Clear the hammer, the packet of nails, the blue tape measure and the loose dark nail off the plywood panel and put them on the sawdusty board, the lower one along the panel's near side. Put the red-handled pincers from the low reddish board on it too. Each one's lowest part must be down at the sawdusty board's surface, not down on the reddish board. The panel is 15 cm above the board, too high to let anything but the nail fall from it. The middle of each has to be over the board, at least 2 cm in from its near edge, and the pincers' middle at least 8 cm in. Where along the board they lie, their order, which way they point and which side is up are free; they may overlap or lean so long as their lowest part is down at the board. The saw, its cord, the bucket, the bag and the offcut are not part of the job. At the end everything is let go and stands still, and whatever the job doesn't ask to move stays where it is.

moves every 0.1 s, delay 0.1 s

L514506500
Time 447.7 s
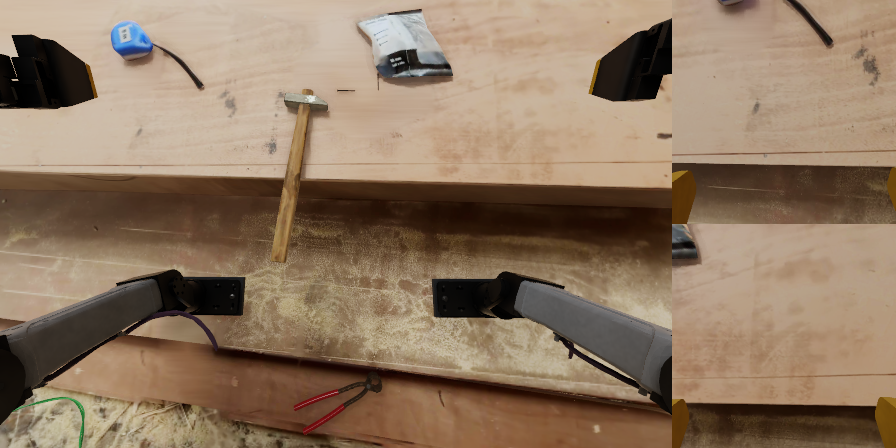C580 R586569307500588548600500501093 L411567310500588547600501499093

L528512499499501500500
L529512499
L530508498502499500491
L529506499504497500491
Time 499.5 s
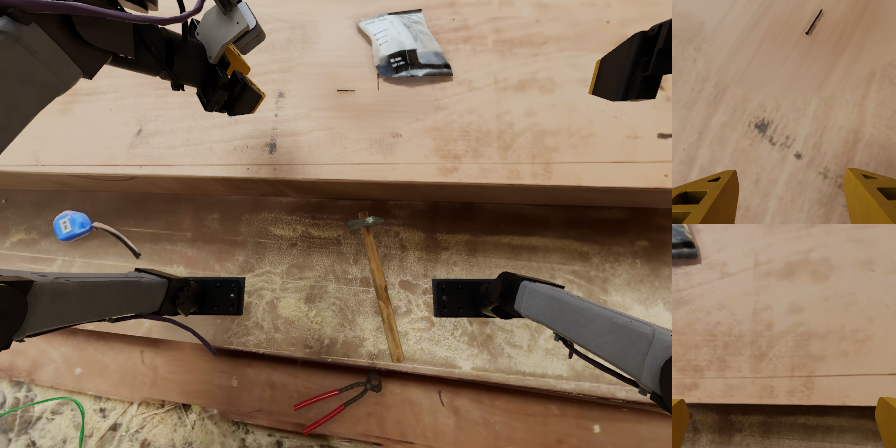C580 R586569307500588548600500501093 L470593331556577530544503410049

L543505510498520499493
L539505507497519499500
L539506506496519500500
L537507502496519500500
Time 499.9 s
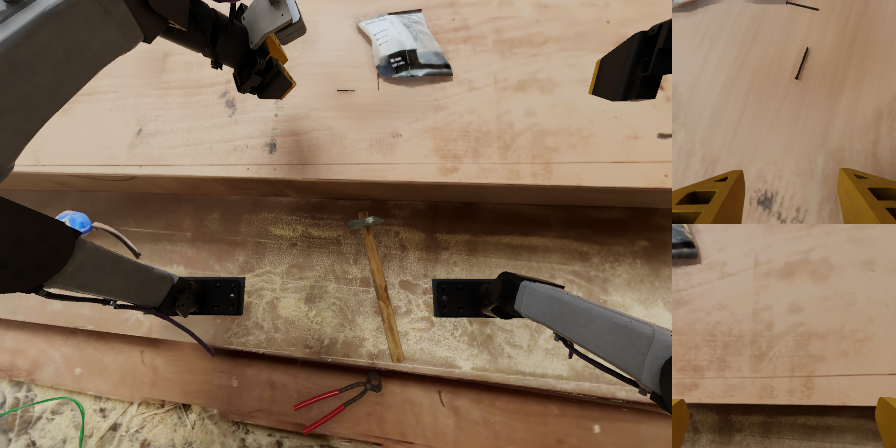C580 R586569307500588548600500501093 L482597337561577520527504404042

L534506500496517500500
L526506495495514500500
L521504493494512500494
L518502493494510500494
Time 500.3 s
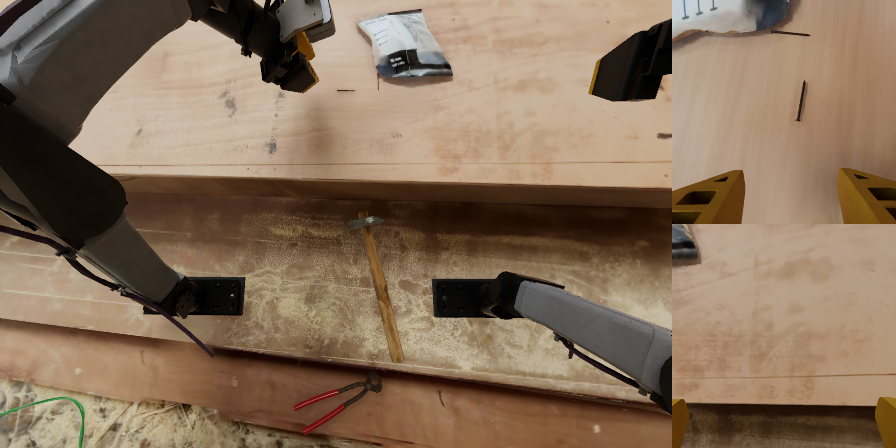C580 R586569307500588548600500501093 L490600341563577513514505401041

L516501492494509500500
L514502490494508501500
L512502489494507501500
L511502489494507501500
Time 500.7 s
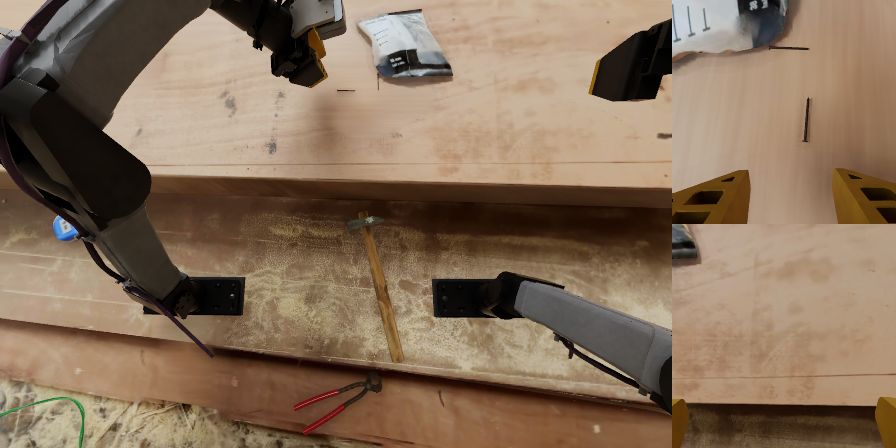C580 R586569307500588548600500501093 L495601343563577508506505400037

L511502489494506500500
L511503489493506500500
L510502488493505501500
L508501487493504501500
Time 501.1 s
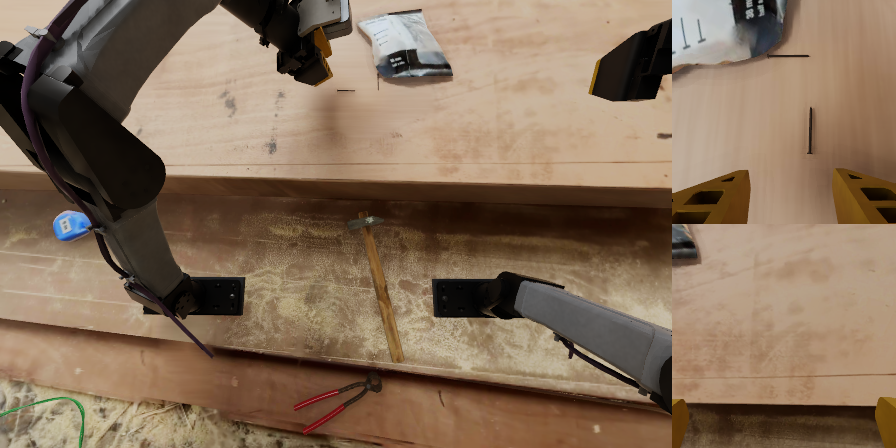C580 R586569307500588548600500501093 L497602344564577506503505400037

L505500486494503501500
L504499485494503500500
L503499486494502500500
L503499487494502500500
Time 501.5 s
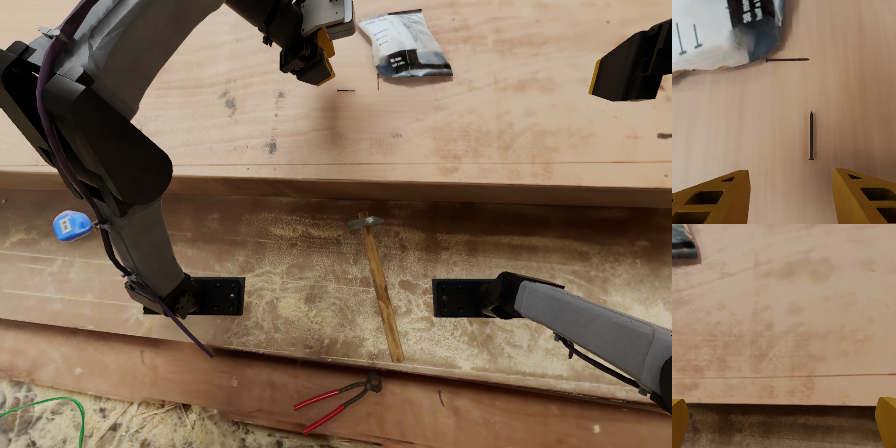C580 R586569307500588548600500501093 L498602344564577505501505400037

L503499487494502500500
L503500486493502501500
L503499487493501501500
L503499487494501501500
L503500487494501500500
L503500487494501500500
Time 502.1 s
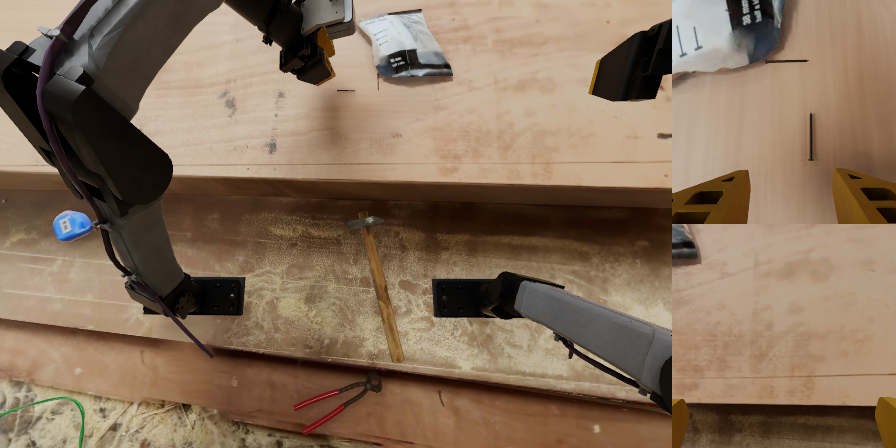C580 R586569307500588548600500501093 L498602344564577505501505400037

L503501486493501501500
L503501486493501501500
L502501486493501501500
L502501486493501501500
L503500486493501501500
L503500486493501501500
L503500487493501501500
L503500487494501501500
L503500487494501500500
L503500487494501500500
L503501487493501501500
L503501486493501501500
L502501486493501501500
L503500487493501501500
L508510483493502501500
L514519480494503501500
L518528477493503501500
L521529478495503500500
L518517486498502499500
L514509492
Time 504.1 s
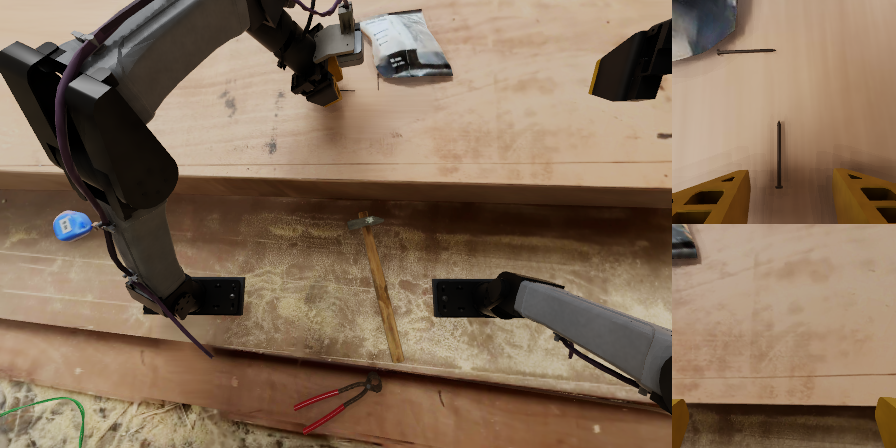C580 R586569307500588548600500501093 L502613338562578498495501400037

L510503496
L507507494497498500500
L507511492496498501500
L506515490495498502500
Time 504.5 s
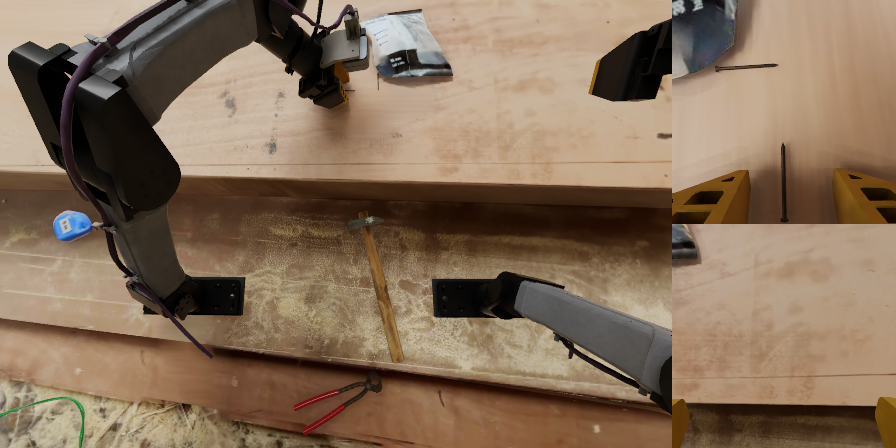C580 R586569307500588548600500501093 L505613339565576500495504400037

L505519489495498503500
L504523487494499505500
L502523486493499506500
L500523486493498507500
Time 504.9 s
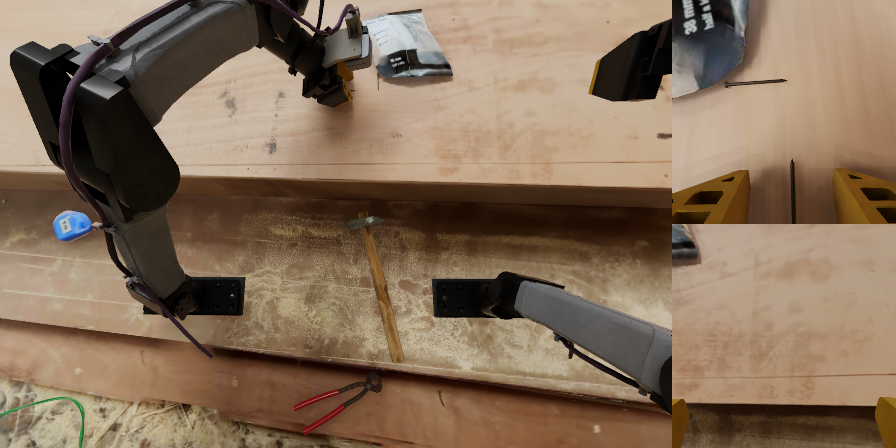C580 R586569307500588548600500501093 L507613340568573502495507400037

L499523485492498508500
L497523485492498508500
L496523485492498509464
L496523485492498509464
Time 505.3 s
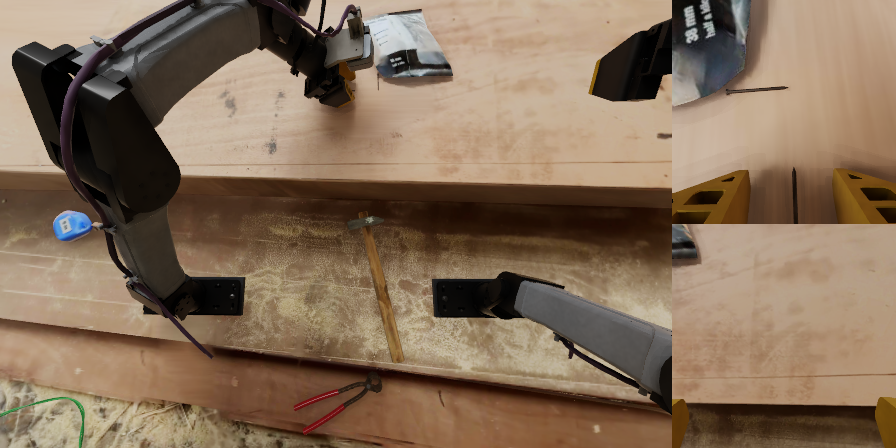C580 R586569307500588548600500501093 L508613340569572501495507400016

L495523487492498509485
L493522488492497509500
L494522488492497509500
L494522488492497509500
L489511488492497509499
L485499488492497509499
L480485488492497509499
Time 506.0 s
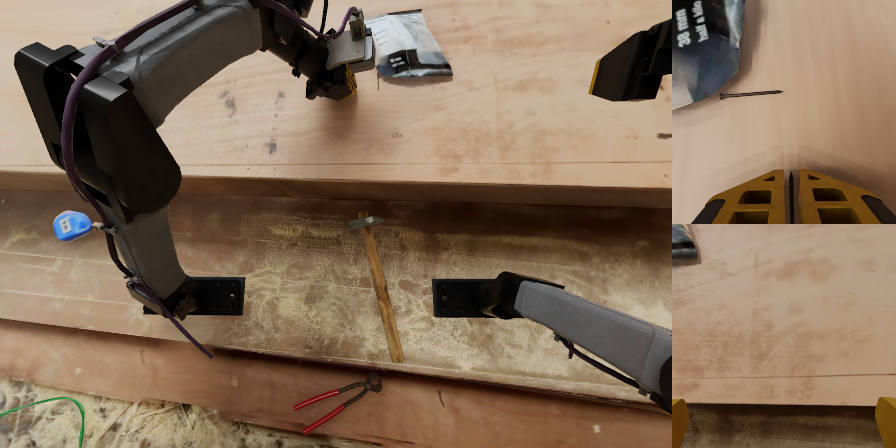C580 R586569307500588548600500501093 L508613340569572501495507400002

L476471489493498508499
L477460490494498506499
L476456493496499504499
L480469490495499504499
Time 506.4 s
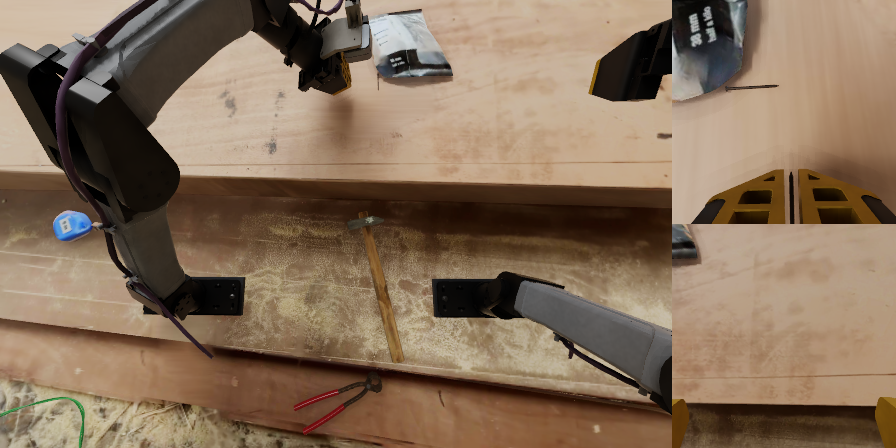C580 R586569307500588548600500501093 L505606339566575500496504400002

L486482487495499504499
L490493485494500504499
L493494486495500504499
L494493488496500503499
